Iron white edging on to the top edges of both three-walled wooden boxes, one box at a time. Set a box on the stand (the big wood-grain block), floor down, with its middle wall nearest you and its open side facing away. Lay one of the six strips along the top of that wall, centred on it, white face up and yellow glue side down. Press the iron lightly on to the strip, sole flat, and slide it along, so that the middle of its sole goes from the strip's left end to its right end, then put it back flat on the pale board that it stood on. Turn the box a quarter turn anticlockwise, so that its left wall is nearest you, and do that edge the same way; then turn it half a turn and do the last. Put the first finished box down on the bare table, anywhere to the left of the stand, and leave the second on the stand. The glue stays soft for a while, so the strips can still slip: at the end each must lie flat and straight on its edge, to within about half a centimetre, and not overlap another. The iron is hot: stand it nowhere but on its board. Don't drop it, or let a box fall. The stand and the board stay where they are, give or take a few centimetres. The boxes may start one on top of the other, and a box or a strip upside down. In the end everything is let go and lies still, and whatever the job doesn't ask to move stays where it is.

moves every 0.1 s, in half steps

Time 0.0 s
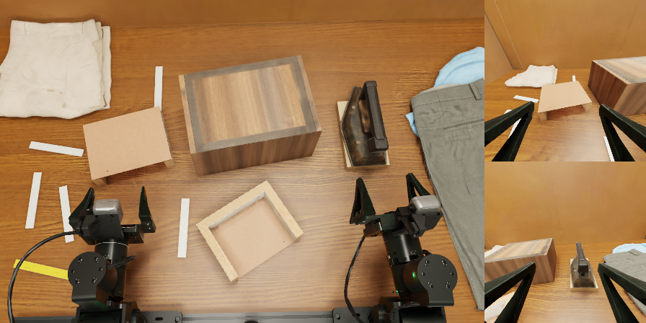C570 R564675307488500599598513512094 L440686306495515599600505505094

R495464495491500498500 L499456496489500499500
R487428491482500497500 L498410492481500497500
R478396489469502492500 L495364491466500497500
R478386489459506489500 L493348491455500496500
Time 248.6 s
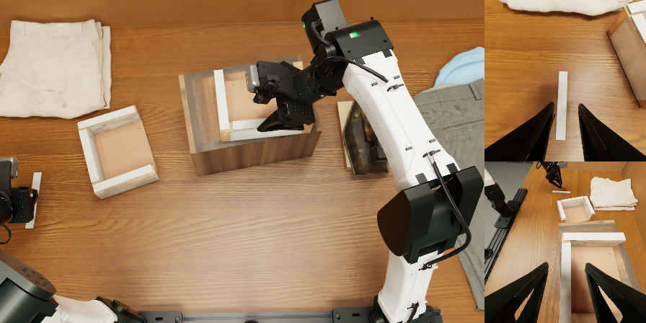C570 R507668335431572492489501599056 L381715312499584555600499503036

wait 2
R501508498502500501500
R505514495507500502500
R507536490
R510544483
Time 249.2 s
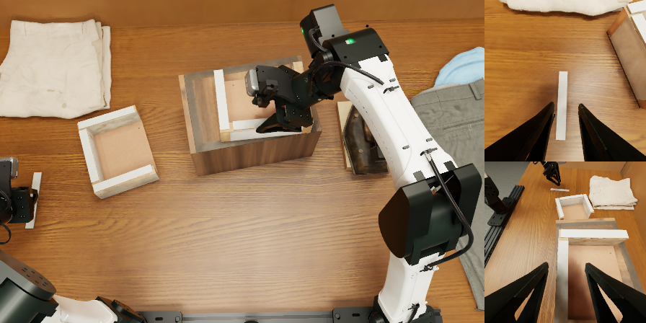C570 R506674337430571493489499599056 L381715312499584555600499503036

R508548485498500499500
R507552488495500497500
R507532490
R507520490
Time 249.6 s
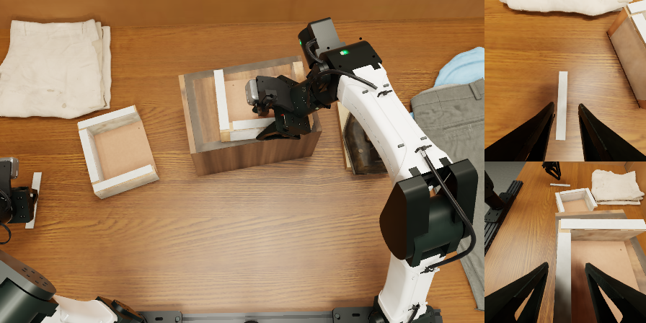C570 R507680336430571493489500599056 L381715312499584555600499503036

R507512490
R507510490
R506510490
R506508492
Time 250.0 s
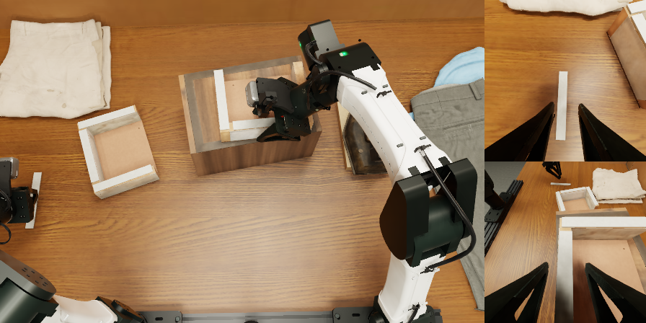C570 R507681335431572492489501599056 L381715312499584555600499503036

R507504494
R505498496
R503494497
R502492499
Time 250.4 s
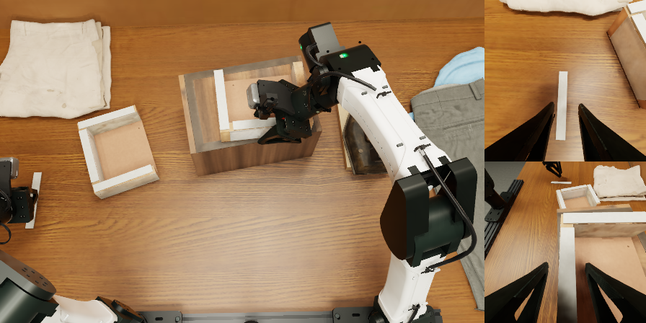C570 R507682335431572491490502599056 L381715312499584555600499503036

R500492500
R500496500
hold
hold
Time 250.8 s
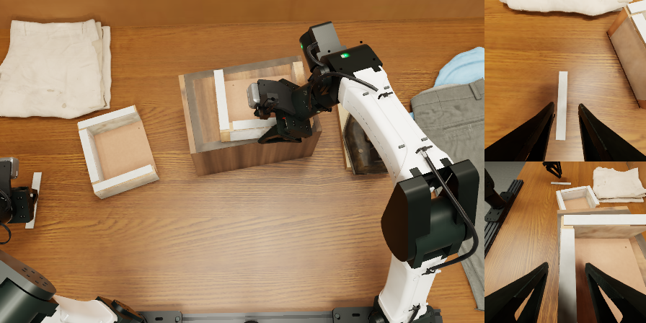C570 R507681335431572492489501599056 L381715312499584555600499503036

hold
hold
R500500500500500500460
R500500500500500500460
R500500500500500500465
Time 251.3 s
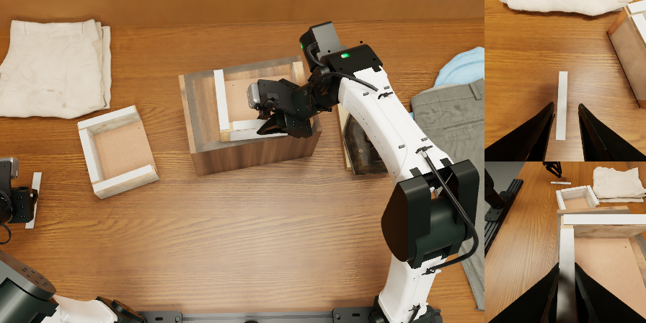C570 R508681335431572492489501599018 L381715312499584555600499503036

R500500500500500500482
R499500498498500501483
R499500498498500501483
hold
R496460507505500503490 L492518502
R494420516509500504490 L485534504
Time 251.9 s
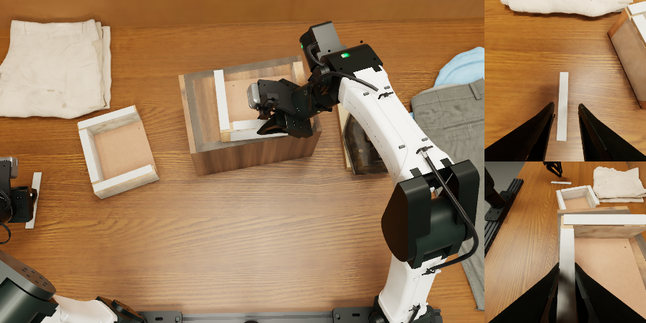C570 R508680334432573491489502599018 L380715313498583555600500504036

R490388517516510506490 L488552501
R480374524522518511490 L497562497
R475420513511540509490 L505554495
R468452511504558507490 L510550491496502495500
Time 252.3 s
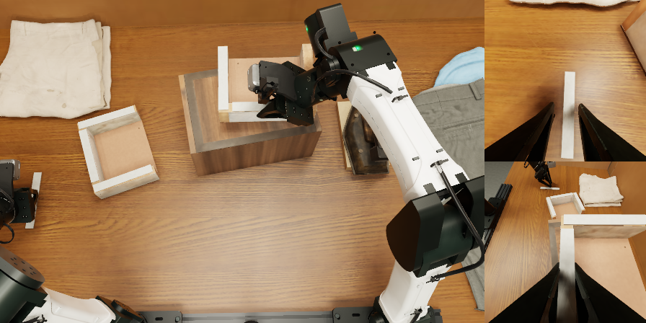C570 R507669339431572507502492600018 L378721314497583556600501504036

R463474500492572508490 L510536493496502495500
R463488502483580507490 L510526493
R469488521485586506490 L509520493
R476482534489590505490 L509518493
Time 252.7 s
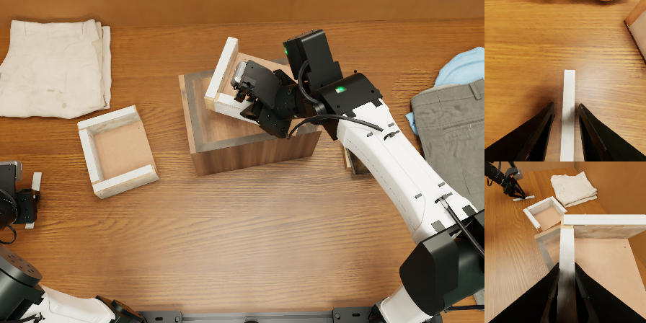C570 R500670340437571529538495592018 L378723314498583555600500504036

R477472550494592508490 L509518493
R477466565500594508490 L507516494
R482462569505596509490 L505510496
R486458575507596509490 L501504498
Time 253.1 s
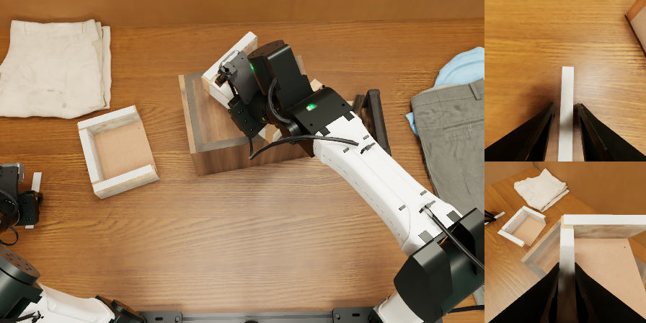C570 R495670345453573550572499569018 L379725313499584555600499503036

R492458581508596508490 L503504497
R499460584510598507490 L503504497
R505468576510592507490 L503504497
R505470571514588506490 L501504498
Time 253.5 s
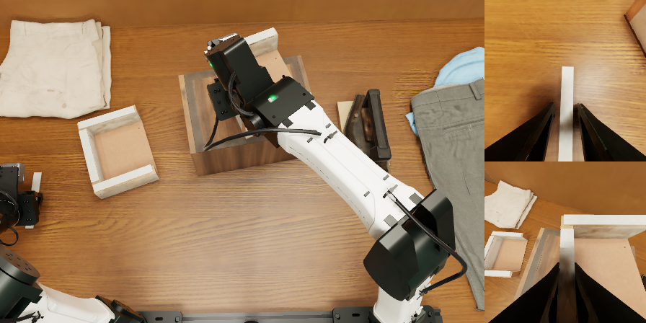C570 R493670353478575563594499533018 L379725313499583555600499503036

R512510549511566501490 L501504498
R516546533510548497490 L501504498
R514554521509530495490 L502504499
R510554514507518494490 L502504499
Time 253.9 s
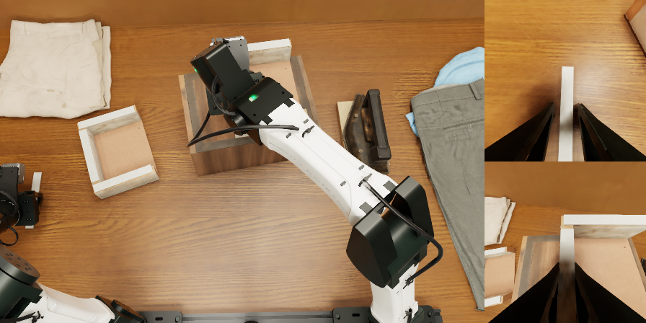C570 R495677357491574566599500513018 L379725313499583555600499503036

R505544511507512494490 L502504499
R501532510509508493490 L501504498
R501518510509506493490 L501504498
R504516505504506493490 L502504499
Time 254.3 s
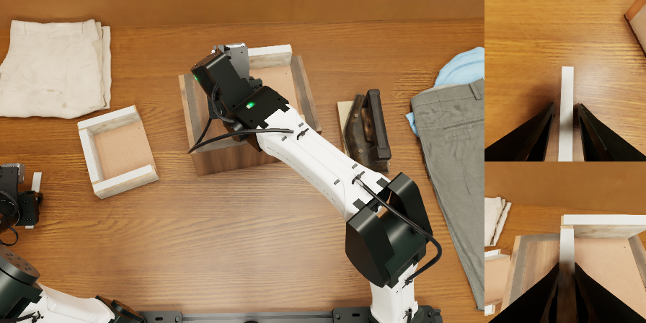C570 R495681357493573568599500511018 L379725313499583555600499503036

R503514503502504493490
R503514503502504493490
R503514503502504493490
R503514503502504493490
R503512503500504494490
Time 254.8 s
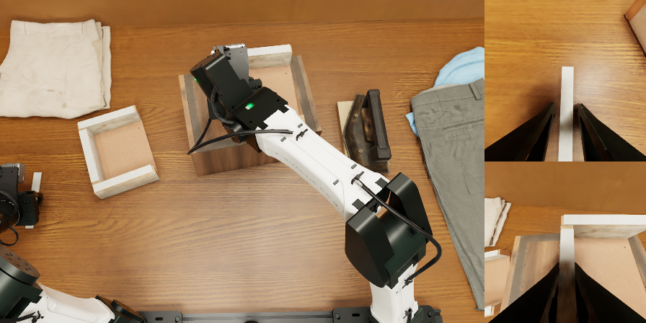C570 R495681357493572569599499510018 L379725313499583555600499503036

R505512503500504494490
R503512503500502494490
R503512503
R503512503
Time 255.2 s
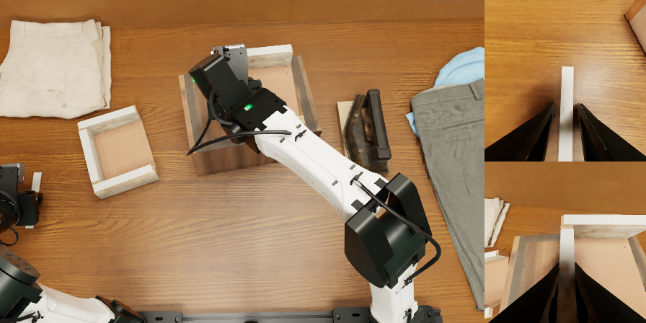C570 R495681357495571570600499509018 L379725313499583555600499503036

R503512503
R503512503
R503512503
R501510504
R501510502
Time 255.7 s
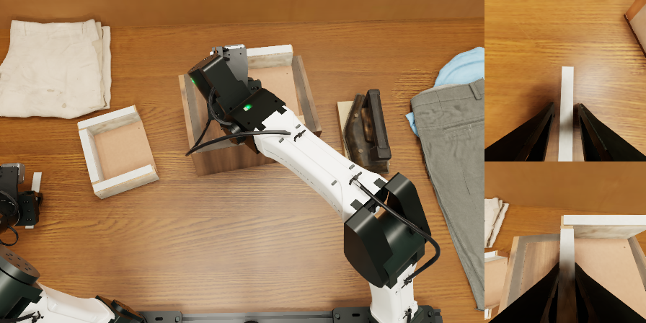C570 R495681357495571570600498509018 L379725313499583555600499503036

R501506502498500499532 L502502499500500500474
R500504500498500499532 L502502499500500500474
R500500500498500501523 L503502497498500499488
R497488497 L503502497498500499494
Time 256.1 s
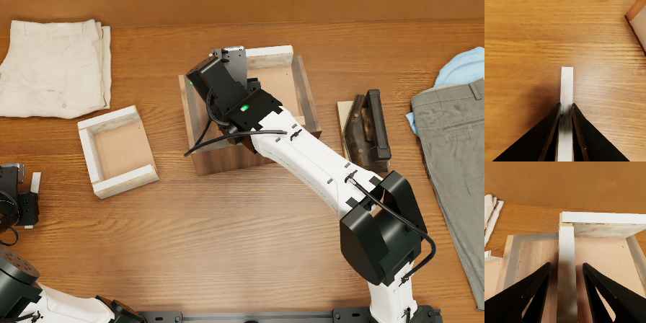C570 R496683358499571570600495507048 L379725313499583555600499503017

R491430496505496509500 L503502497498500499494
R487372497511496516500 L502502499500500500494
R490340480514496521500 L502502499500500500504
R501332458514496521500 L503502497
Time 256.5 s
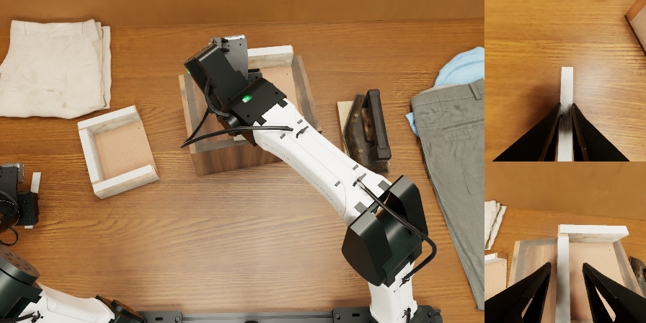C570 R497673357500572570600493507048 L379725313499583555600499503017

R555388443506496515500 L490446509504500507490
R598426450504498515500 L476392519508502514490
R635456454500498515505 L524378510508512512504
R648472467497498513505 L562374507511524516500
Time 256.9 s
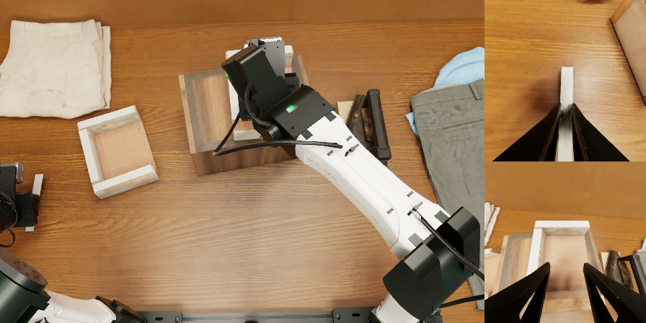C570 R515667350503572570600494503051 L384718310504585552600495502017

R638480467497494513500 L599376505513536515500
R627484464500490515500 L622388505514542513500
R618500463499488513500 L625388508516546514500
R614516464499486513500 L627386510518546514500
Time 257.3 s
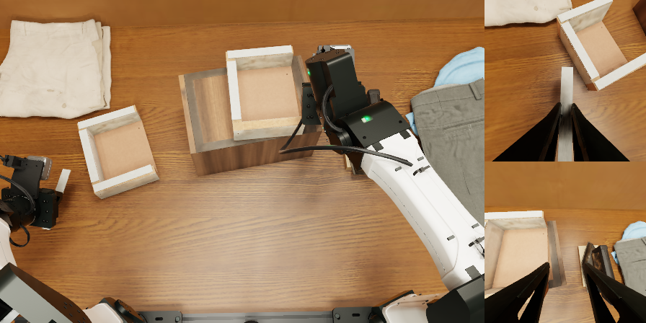C570 R542670347506573568600494498052 L405703308514585550598495481017

R608532463497484511500 L621368518523548516500
R602542465497482511500 L617354523528546517500
R591540468499480511505 L619354523529546515500
R583538470501480510505 L624356521530544512490
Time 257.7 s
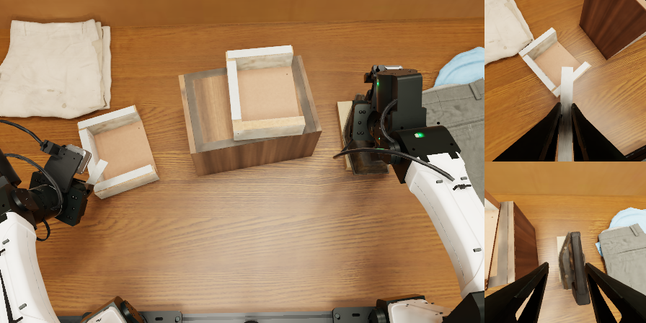C570 R566681342508577563600494495056 L427688308525584549590499456017

R552530477501480510500 L635374516525544508504
R527526484499480513500 L640384519522542504500
R496506493503480512500 L644406530515542502500
R484494496506484513500 L644426539508542500490
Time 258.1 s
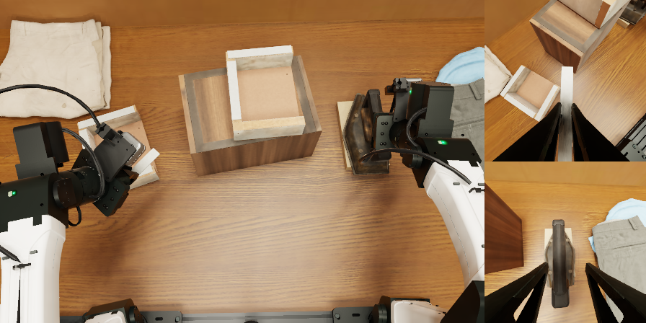C570 R574687340506579561600494499057 L453675311539582543572502430017

R477488498506486513500 L643442545506542500490
R479486500506488513500 L643450549506540500504
R481486499507490510500 L644444553510542499500
R481486499507492510500 L647440558514544498500
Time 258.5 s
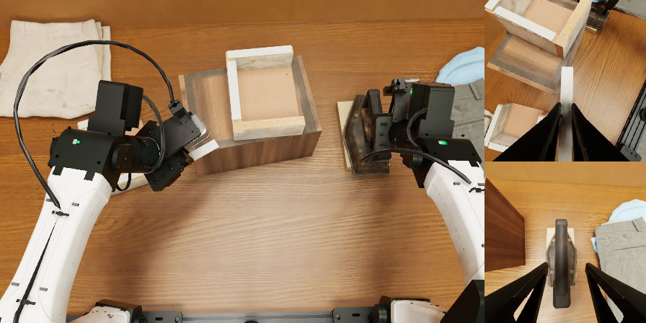C570 R573688340503579561600495501057 L478674318548584526549499413017

R483486499507492510500 L649440556514546498500
R487484497507494509500 L650442551513548496500
R491484498505496505500 L642442547515546496500
R494488500 L637442545515548494500
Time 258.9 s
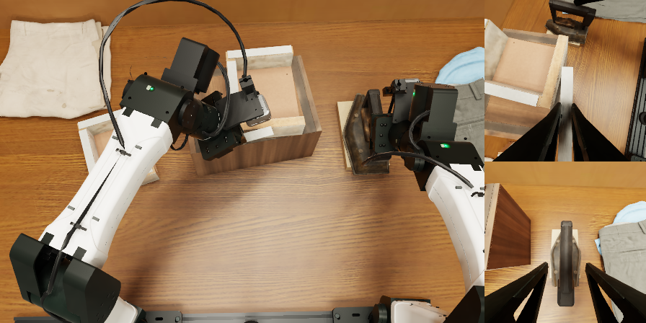C570 R572686340498578562600499504057 L502672326551585511526497404017

R498496501 L603458525511540495500
L574478510507530494500
L539476499507520494500
L525462501510512491500
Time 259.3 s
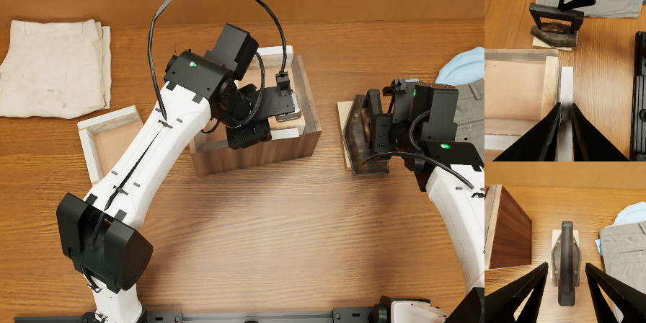C570 R571686340498578563600500504057 L511675328550587501514494401017

L517452501514508490490
L517450501513506488504
L516452500514506490500
L516452500514506490500
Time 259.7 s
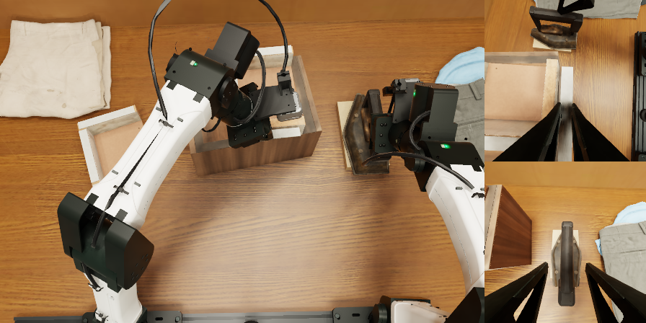C570 R571686340498578563600500504057 L512674328551586502512495401017

L512458499512506490490
L508466498509504493490
L502472499507502494504
L499478498505500496500
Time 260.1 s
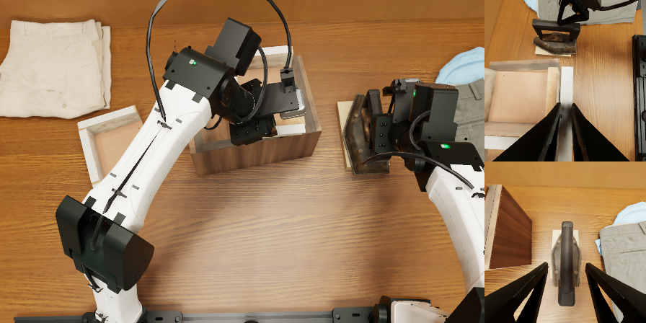C570 R571686340498578563600500504057 L514671329554584503510498401017

L499486498
L500494500
hold
hold
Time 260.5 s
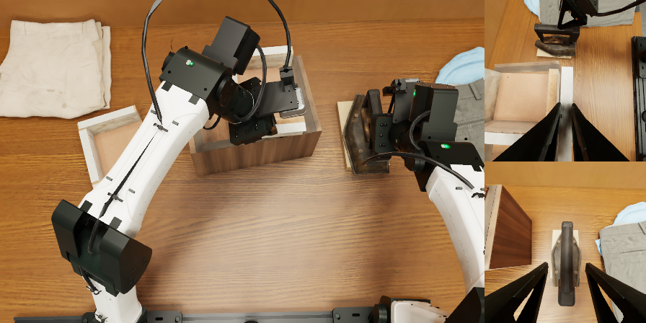C570 R571686340498578563600500504057 L514669328555584505510499400017

hold
R502528508 L501494525506500498500
R503556518 L504486551511498495500
R502582514494500502500 L501504556508498498500
R500596508488500501500 L497540549
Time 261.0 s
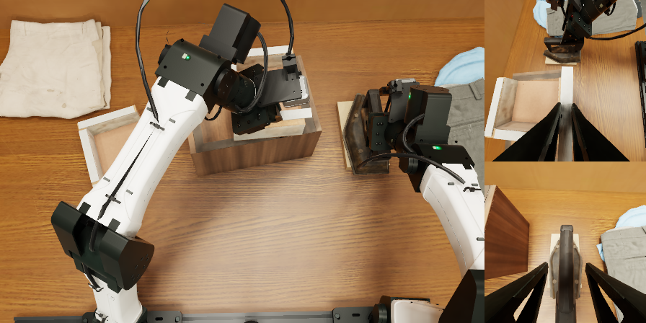C570 R572692344498575566600499504057 L516663333558581510509506401017

R501566502490500501500 L488576530490498507500
R501538498492500500500 L486590516486498508500
R501520496494500500500 L487580504484500509500
R501518498 L486562502486498508500
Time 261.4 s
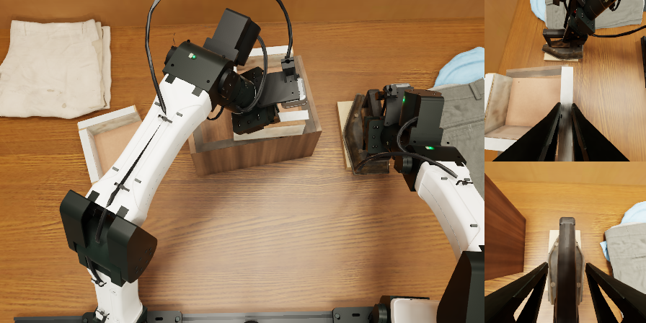C570 R572696344498576565600499505057 L515670335556582509509504400017

R501518498 L489546505489498505500
R501518498 L488546503489498505500
R499514498 L488546503489498505500
R501508498 L489544505489498505490
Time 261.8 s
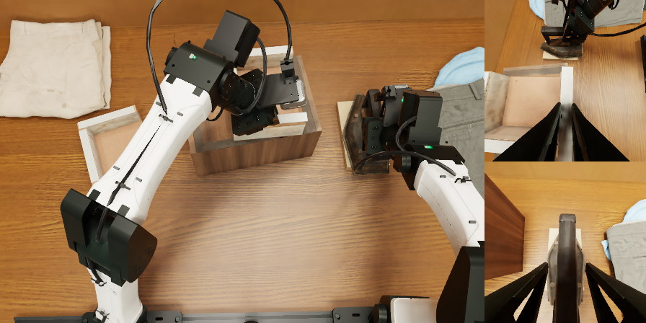C570 R572698344498577563600499505057 L515672335556583507509503400017

R499506498 L491536507491498505504
L495526504495500504500
L496514501
L498504501500500500490
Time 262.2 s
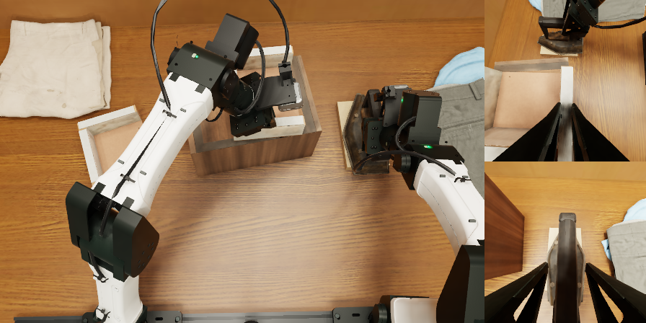C570 R572698344498578563600499505057 L514675335554584505509500400017

hold
L500500500500500500504
hold
hold
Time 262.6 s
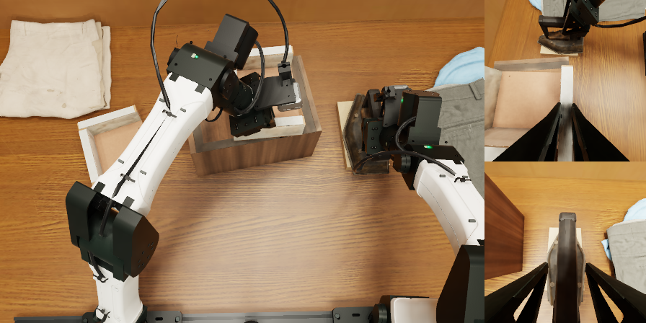C570 R572698344498578563600499505057 L514676335554584505510500400017

L500498500500500500521
L500498500500500500521
L500498500500500500511
hold
